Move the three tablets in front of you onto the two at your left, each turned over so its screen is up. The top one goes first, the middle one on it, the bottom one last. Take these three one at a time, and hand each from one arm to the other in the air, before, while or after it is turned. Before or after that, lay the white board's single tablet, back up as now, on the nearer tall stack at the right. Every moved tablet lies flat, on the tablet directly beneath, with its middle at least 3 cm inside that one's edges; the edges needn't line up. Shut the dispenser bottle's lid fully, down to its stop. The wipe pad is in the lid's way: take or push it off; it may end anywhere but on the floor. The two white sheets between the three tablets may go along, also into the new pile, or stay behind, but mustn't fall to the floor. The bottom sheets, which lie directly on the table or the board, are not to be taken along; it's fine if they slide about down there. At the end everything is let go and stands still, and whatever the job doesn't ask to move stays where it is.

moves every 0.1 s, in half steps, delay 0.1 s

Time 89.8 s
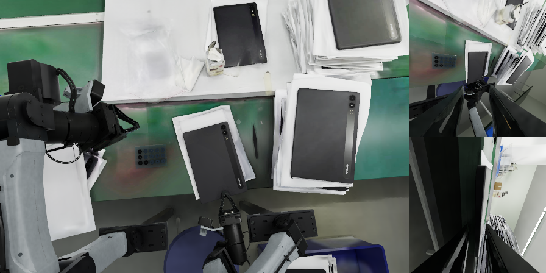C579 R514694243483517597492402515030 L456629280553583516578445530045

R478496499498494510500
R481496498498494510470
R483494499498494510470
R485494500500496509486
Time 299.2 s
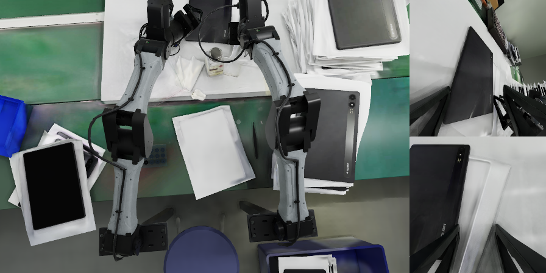C579 R530681380496577564600504501059 L488672384549549573563423509091

R453546473486484507500 L589442471507532479500
R453546473486484507500 L589442471507532479500
R453546473486484507500 L589442471507532479500
R453546473486484507500 L589442471507532479500
R452546475485484509500 L588430477508530477500
R452546475485484509500 L587416481508528475500
R454544476486484507500 L584404486509528474506
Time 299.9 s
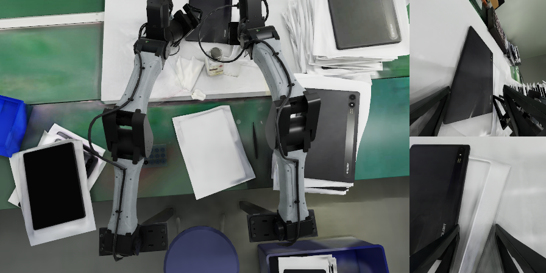C579 R530681380496577564600504501059 L488672385549549572563423510091

R454544476486484507500 L585392489514528473506
R453544478486484507500 L582392487516528468500
R453546478486484507500 L578396481515528461500
R453546478486484507500 L575398478515528456500
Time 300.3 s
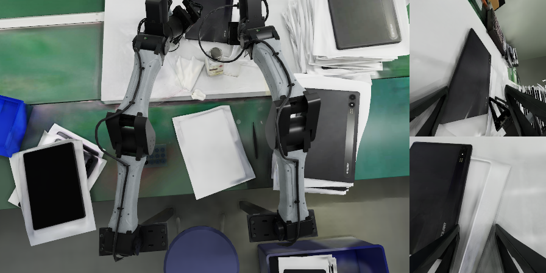C579 R530681380496577564600504501059 L488670386551548572559420512097

R453544478486484507500 L575384478518528453500
R455544478486484507500 L576380476518528453500
R454546480486484507500 L576378476520528454500
R455544478486484507500 L578380475521530461500
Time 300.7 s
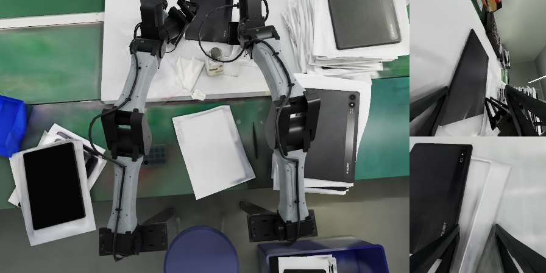C579 R530681380496577564600504502059 L487670387556541572547413514097

R455544478486484507500 L581382474522530470500
R455544478486484507500 L584382473521530476500
R455544478486484507500 L584384471522530479500
R453544478486484507500 L586384472523532482500
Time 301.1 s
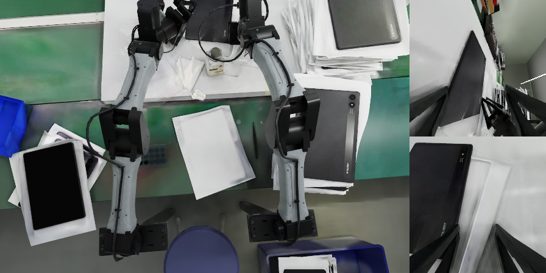C579 R530681380496577564600504502059 L486670387557538573541410515097

R455544478486484507500 L586384472523532482500
R455544478486484507500 L587384470523532482500
R453544478486484507500 L587384470523532482500
R455544478486484507500 L587384470523532482500
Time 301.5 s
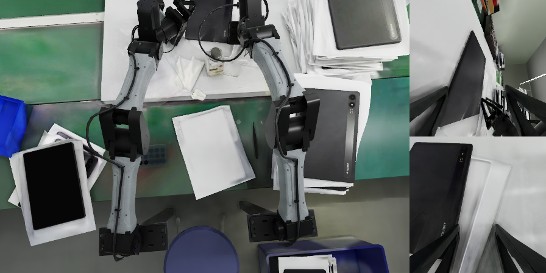C579 R530681380496577564600504502059 L486670387557537573540410515097

R455544478488484508500 L587384470522532484500
R455544478488484508500 L587384470522532484500
R455544478488484508500 L586384472522532484500
R453544478488484508500 L587384470524532484500
R500500500500500500500 L500500500500500500500
hold
L505496498
L507492499
L507494499
R492506499497496501500 L518482495505508498500
R486510498497494503500 L527472492509512495500
R479514498497494503500 L537462490513518495500
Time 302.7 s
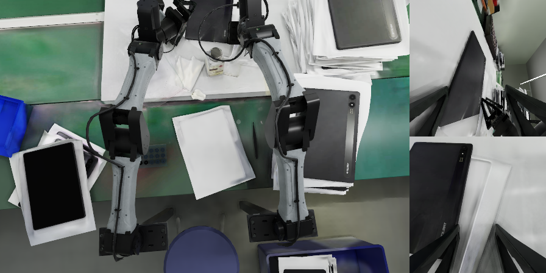C579 R530681380496577563600504502059 L486670387557537573540410515097

R476520496496490505500 L545454487516522494500
R471524496494490504500 L553444484518526493500
R467526496493488506500 L560438482521530492500
R465528496493488506500 L563434481522530490500
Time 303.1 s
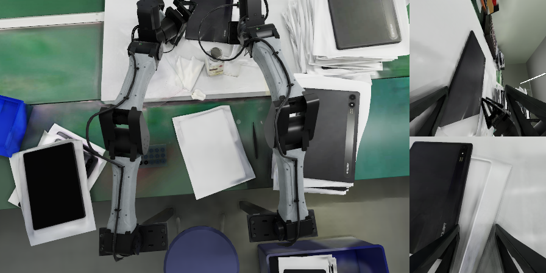C579 R530681380496577563600504502059 L486670387558537573541410514097

R460532491492486508500 L563434481521530487488
R456536490492484508500 L564434482519528486488
R455536489492484508500 L567434481519528486494
R455536487492484508500 L567438481516526487489
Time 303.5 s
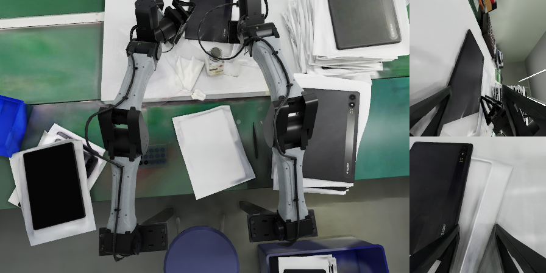C579 R529681381495577563600505503059 L488669387562535571540409510085

R462538486491486505500 L544442489516518489489
R471538485489490504500 L520444500515510491482
R480538487489492504500 L507446503515506491488
R484538487489492504500 L504446506515504491483
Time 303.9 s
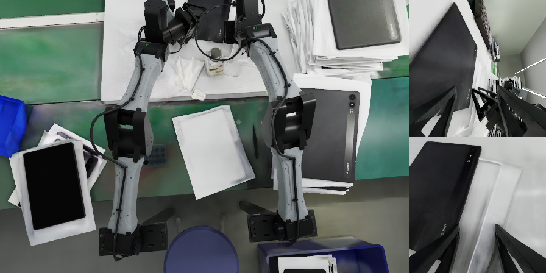C579 R526681381491577564600506506059 L496667384569532565537407506066

R485538485488494502500 L504446506515504491488
R485538485488494502500 L505448504513504490482
R487538484488494502500 L506450502513506490488
R487538484488494502500 L506452502512506492494
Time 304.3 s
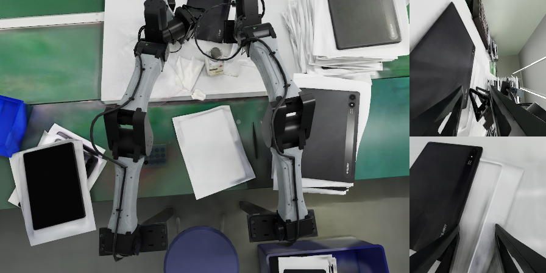C579 R525681382491576564600507507059 L496666384570530565535406506043

R487538484488494502500 L506456501512504492500
R487538484488494502500 L506456502512504492500
R487538484488494502500 L506458501512504492500
R487538484488494502500 L506454501514504493500
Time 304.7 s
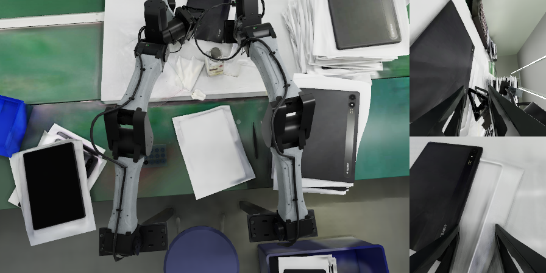C579 R525681382491576564600507507059 L497666384570529565533406506041

R487538484488494502500 L506456501513504495500
R487538484488494502500 L506454502513504495500
R490538483488496502500 L503446503515504496500
R490538483488496502500 L503446503515504496500
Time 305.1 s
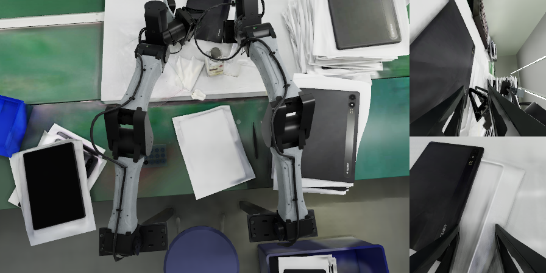C579 R525681382490576564599507508059 L497667384571528565532406506041

R490538483488496502500 L504446502515504496500
R490538483488496502500 L506446502515504496500
R490538483488498502500 L506448502515504496500
R490538483488496502500 L504448502513504495500
R490536483488496502500 L504448502513504495500
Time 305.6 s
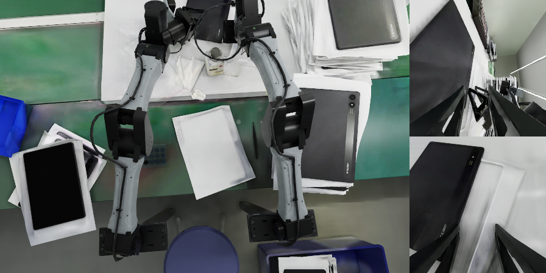C579 R525681382490576564599507508059 L497666384571528565532405506041

R492536483488496502500 L504450502512504497500
R492536483488498502500 L506450502512504497500
R492536483488498502500 L506450502512504497500
R492536483488498502500 L504448502512504497500
R492536483488498502500 L503448503512504497500
R492536483488498502500 L504450502512504497500
R492536483488498502500 L504450502512504497500
R492536483488498502500 L504450502512504497500
R492536483488498502500 L504450502512504497500
R492536483488498502500 L504450502512504497500
R492536483488498502500 L506450502512504497500
R492536483488498502500 L503452503512502497500
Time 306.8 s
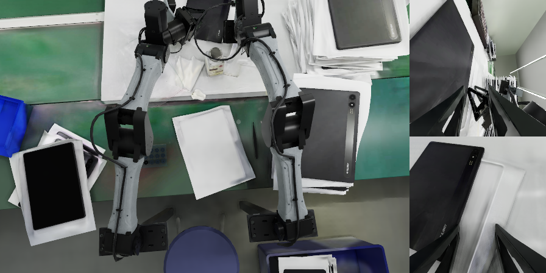C579 R525681382490576564599507508059 L497665384572527564531405505041

R492536483488496502500 L501460503512500498500
R492536483488498502500 L501470503507500499500
R492536483488498502500 L500474500507500499500
R492536483488498502500 L499474502
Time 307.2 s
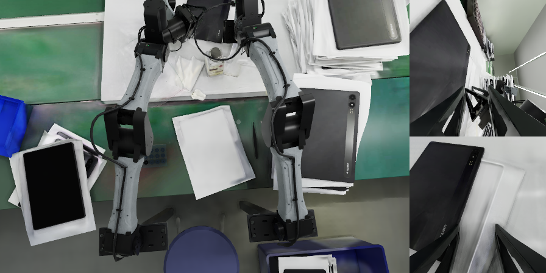C579 R525681382490576564599507508059 L497663384572525565531405503041

R492536483488498502500 L500476500
R492536483488498502500 L500476500
R492536483488498502500 L500476500
R492536483488498502500 L500478500
R492536483488498502500 L500478500
R497528486488498502500 L493480501507498514500
R502518490488498502500 L484484502511496529500
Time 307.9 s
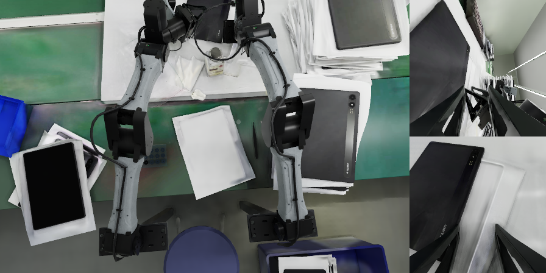C579 R525681382490576564599507508059 L497663384572525565531405502041

R508508492488498502500 L477486503514494543500
R513500495489498500500 L472484505517492551500
R521492496491500500500 L470480504517490555500
R529482499494500499500 L467482505519490556500
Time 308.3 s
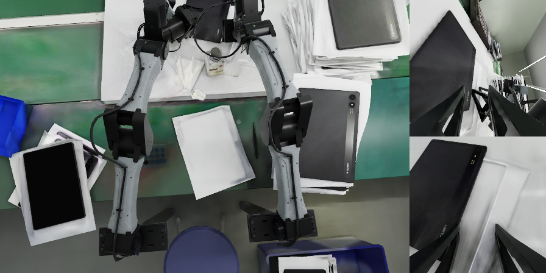C579 R524681382488578561599508510059 L494665385566534567547412499041

R535484504 L469484502517490557500
R545494511500504496500 L471478501518492558500
R558516512497508492500 L472472503520492559500
R570524515497510492500 L472468505520492559500
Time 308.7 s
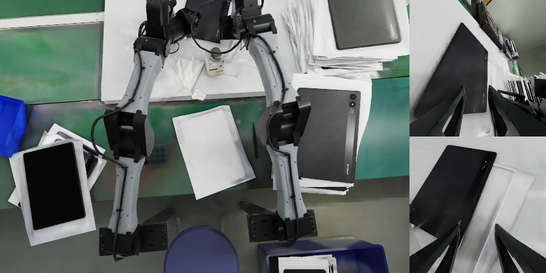C579 R520675380482578559598512515059 L490670385553547571568426498041

R500500500500500500500 L500500500500500500500
R500500500500500500500 L500500500500500500500
R513478510505504498500
R516476509507504499500 L498506499
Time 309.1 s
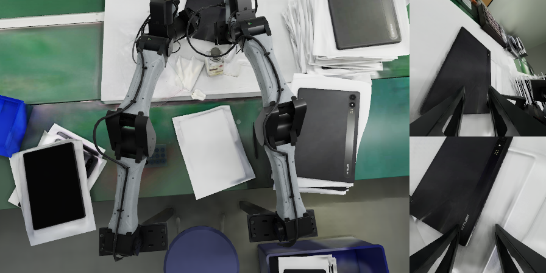C579 R515680378478581555597514519059 L491669385549549572574433496041

R519476511505506498500 L498506499
R522476510505506498500 L498506499
R522476510505506498500 L498506499
R523476508506506496500 L496506500
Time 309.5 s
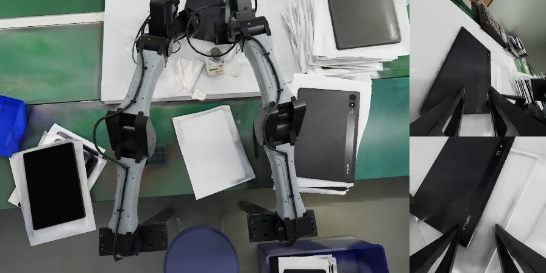C579 R515680378477580555597515519059 L491669385549549572574433496041

R523476508506506496500 L496506500
R525476508506506496500 L498506499
R525476508506506496500 L498506499
R525476508506506496500 L498506499
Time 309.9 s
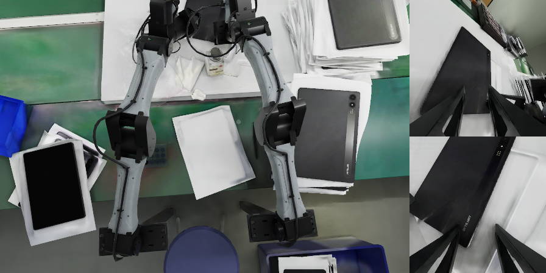C579 R515680378476580555597515519059 L490670385549549572574433496041

R525476508504506495500 L497504501
R525476507504506495500 L497504501
R525476507504506495500
R528476510507508494500
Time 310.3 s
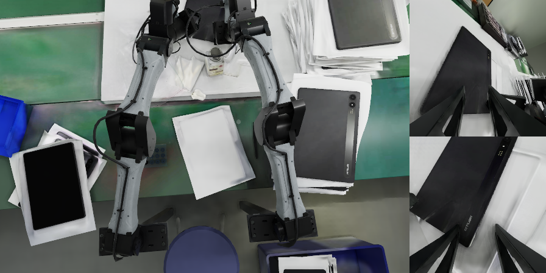C579 R514680378476580554597516520059 L490670385549550572574433496041

R529476508507508494500
R529478508504508495500
R529476508504508495500
R529476508504508495500
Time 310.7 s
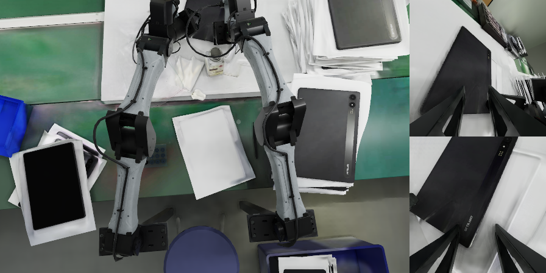C579 R514680378476580555597516520059 L490670385549550572574433496041

R529476508505508493500
R531478509505508493500
R541462522513514490500 L490502502504498515500
R550450535522518485500 L482504505509496530500
R566446544526524481500 L473504506514494543500
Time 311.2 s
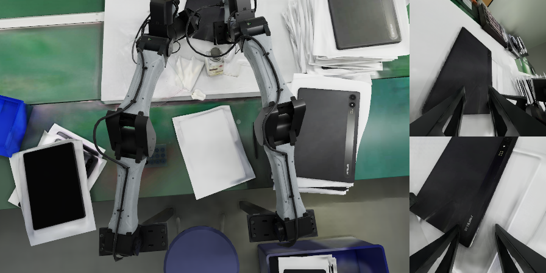C579 R514680378476580555597516520059 L489670385546551573577437495041

R579444549531530479500 L469502506515492550500
R586444548530530480500 L471500507516492553500
R590444543531530483500 L473484508518492554500
R595446543533528488500 L470474509520492554505
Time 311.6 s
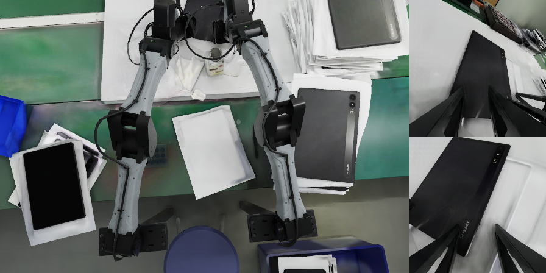C579 R515680381481577561598510517059 L485675386532556577589455495041

R601448539534526491500 L466474509520492554505
R603450529527526492500 L471474507517494540500
R602454522523524492500 L475468507513494525500
R598458514517522492500 L481468505510496513500
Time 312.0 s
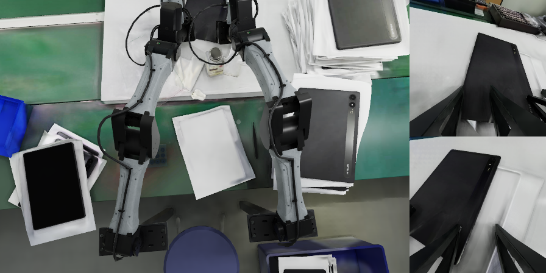C579 R518680383482571568598510516059 L482677387518557580597478494045

R591458507512520492500 L488468503508498506500
R583460505510520491500 L492468503508498501500
R578460506508518491500 L494466504509498500500
R574460506507518490500 L493464506507498499500
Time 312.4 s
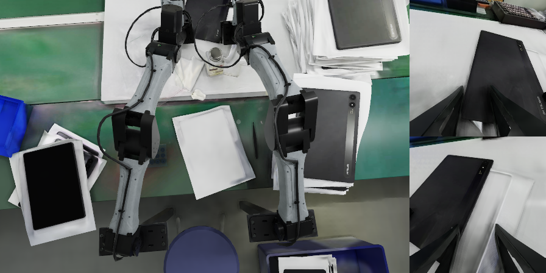C579 R521680383481567571598511515059 L481679387515557581598482494045

R572460505505518489500 L494468504507498499500
R572460505505518489500 L494466504507498499500
R572460505505518489500 L494468504507498499500
R572460505505518489500 L493468501
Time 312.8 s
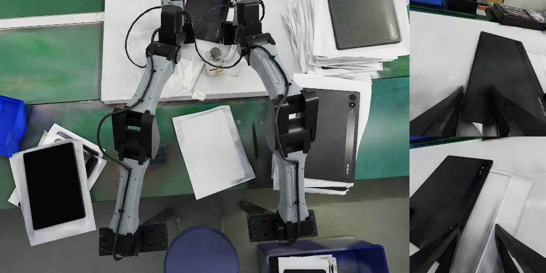C579 R522680383481567572598512515059 L481679387515556582598482494045

R572460505505518489500 L493468501
R572460505505518489500 L493466501
R566462504505518489500 L493468501
R541458507508514492500 L494466499
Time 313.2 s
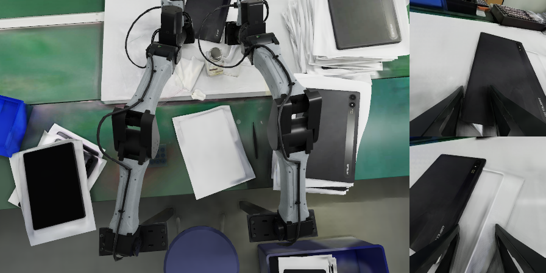C579 R527680383485569571599509511059 L481679387515555582598482494045

R510458507509506495500 L494466499
R490456509512500498500 L494468499
R485456509511500500500 L494466499
R483456510510498502500 L493468501
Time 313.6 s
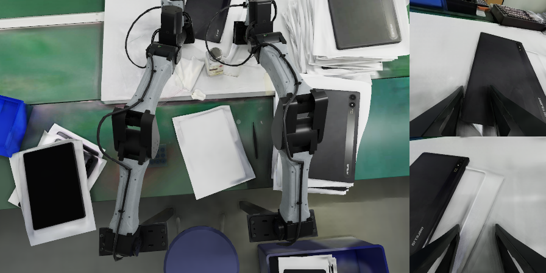C579 R534681383492570571600506506059 L481679387515555582598482494045

R483456510510498502500 L494468499
R483456510510498502500 L494466499
R481456509510498502500 L494466499
R481456509510498502500 L494468499
R481454509512498503500 L494468499
R483456510510500502500 L494468499
R483456510510500502500 L494466499
R483456510510500502500 L493468501
R483454510512498503500 L493468501
R483454510512498503500 L493468501
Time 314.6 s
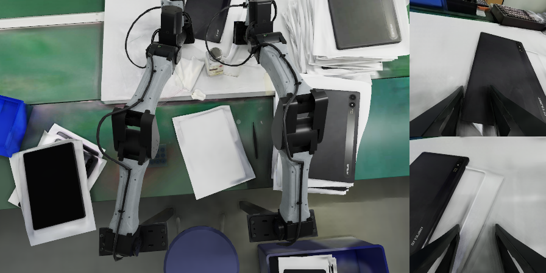C579 R534681383492570571600506506059 L481679387515555582598482494045

R483456510512498503500 L493468501
R483456510512498503500 L495468502
R483456510512498503500 L495468502
R483456510512498503500 L495468502
R480464511512498503500 L493478501501500498500
R481474509510498502500 L493488501498502499500
R483488510510500502500 L491496500
R487498510508500501500 L491502500496502498500
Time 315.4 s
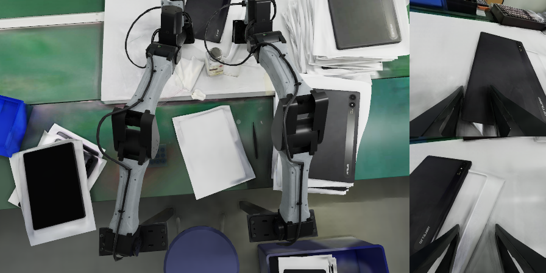C579 R532679383491569572600506507059 L481679387515556582598482494045

R492502509508500501500 L490508502
R492502509508500501500 L493512501
R492504509508500501500 L494518499
R492506508507500503500 L494522499
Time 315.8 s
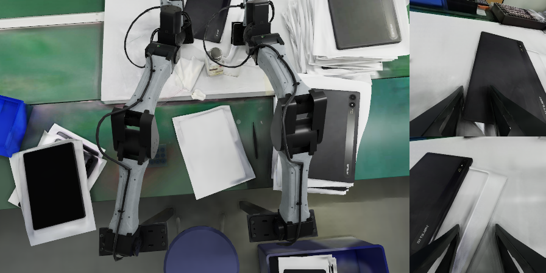C579 R532681382491569572600505507059 L480679387515556582598482494045

R492508508507500503500 L494526498
R491508505506500502500 L494526498
R492506503 L493526495494502499500
R492508503 L492526492492502499500
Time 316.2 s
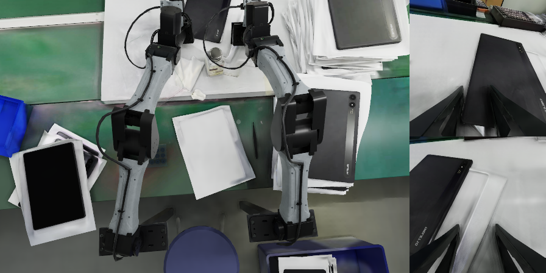C579 R532681383491567573600505507059 L480679388516554583598482493045

R493508501 L492526492492502499500
R493508501 L492526492492502499500
R493508501 L492526492492502499500
R493508501 L494526493492500499500
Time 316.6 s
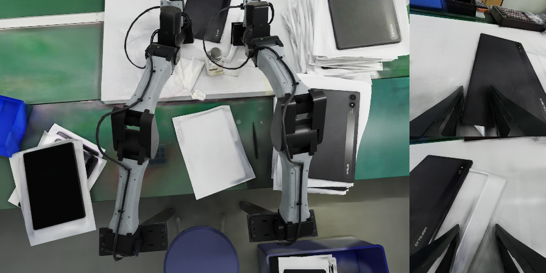C579 R532681383491567574600505507059 L480679388516554583598482493045

R493508501 L492526492492500499500
R493508501 L492526492492500499500
R493508501 L492526492492500499500
R493508501 L492526492492500499500
R493508501 L492526492492500499500
R493508501 L492526492492500499500
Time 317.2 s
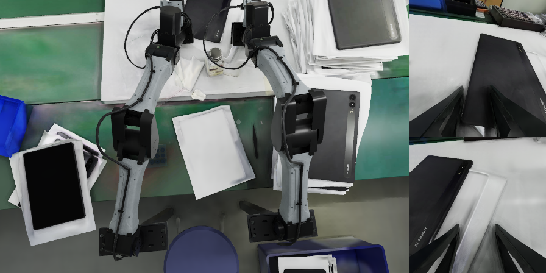C579 R532681383491567574600505507059 L480679388516554583598482492045

R493508501 L495526491491500500500
R496506500 L495526491491500500500
R497506501 L495526491491500500500
R497506501 L495526491491500500500
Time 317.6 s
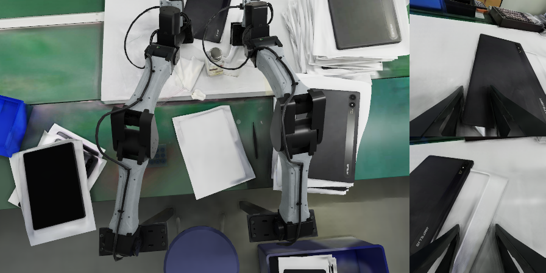C579 R531681383491567574600505507059 L480679388517553583598481492045

R497506501 L495526491491500500500
R497508501 L495526491491498500500
R497506501 L495526491491498500500
R497508501 L495526491491498500500
R497508501 L495526491490498502500
R497508501 L495524491490498502500
R497508501 L495524491490500502500
R497508501 L495524491491500500500
R498518499 L501514494491500500500
R498526499 L506502496491498500500
R499526497 L518500493493498501500
R500526496 L531498494
R501526494 L546496494
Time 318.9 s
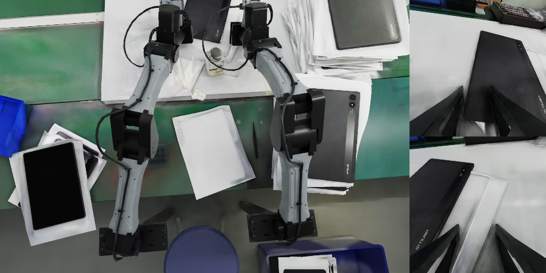C579 R531681384491565576600506507059 L480679387517557581598482492045

R501526492494500499500 L552492492
R501526492494500499500 L556492487496500498500
R501526492494500499500 L555492484494502498500
R501526492494500499500 L557490483493504495500
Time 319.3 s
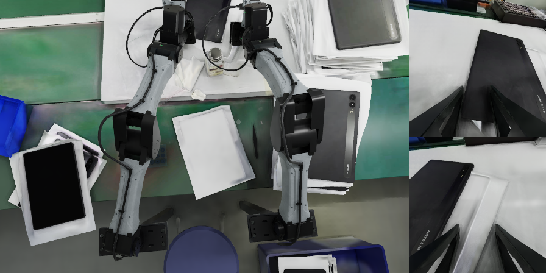C579 R531681384491564576600506507059 L482679386514559579598483495045

R502526490492500499500 L557492485493504495500
R502526490492500499500 L557492485494504493500
R502526490492500499500 L557492483494504493500
R502526490492500499500 L557492483494504493500
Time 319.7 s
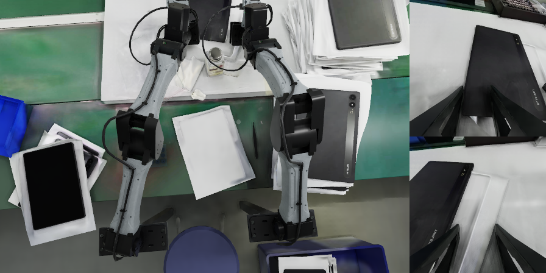C579 R531681384491564577600506507059 L485679384514563577598483496045

R500526489492500499500 L557490485496506494500
R502526490492500499500 L555490489498506495500
R500526489492500499500 L552490490498506495500
R500526489492500499500 L552490490499504493500
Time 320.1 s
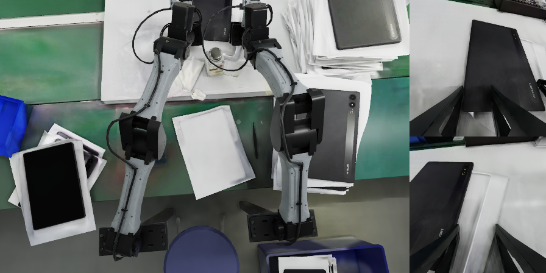C579 R531681384491564577600506507059 L487679381514566573598482497045

R500526489492500499500 L553492488499506493500
R500526489492500499500 L550492489499506493500
R500526489491500500500 L549492493501506494500
R500526489491500500500 L547492496502506494500
